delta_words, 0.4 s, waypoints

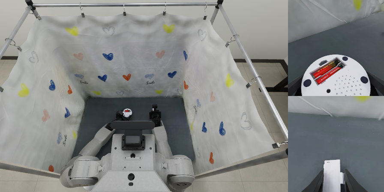R 117 1338 651, -2 58 82, 100 -4 6, 28. L -135 1354 628, 61 25 75, 78 -2 -62, 85. Camera 1385, 1 86 52, 100 -2 0

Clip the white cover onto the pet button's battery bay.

R left 85 up 25 tipnear 3 ccw 26 tipleft 4 close 6 L up 2 close 40
